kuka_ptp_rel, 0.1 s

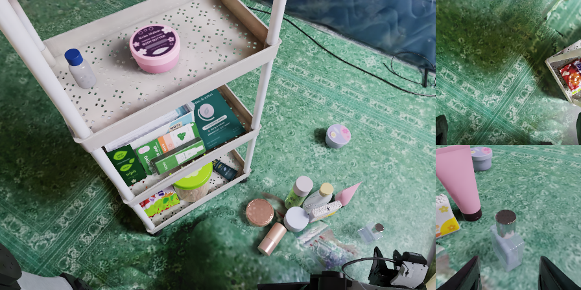R joints -105 133 33 2 -70 -98, 102 -464 114, 92 -19 -34, -21 -98 -1, 44. L joints 41 90 110 -89 18 36, 269 395 489, 46 -1 -89, 2 -100 2, 98. Camera -35 -34 945, 49 -2 -87, -4 -100 0

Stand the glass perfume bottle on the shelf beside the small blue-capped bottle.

R: PTP_REL {A1 0.60, A2 0.05, A3 -0.93, A4 4.21, A5 0.38, A6 2.88}
R: GRIP(44.4)
L: GRIP(98.2)
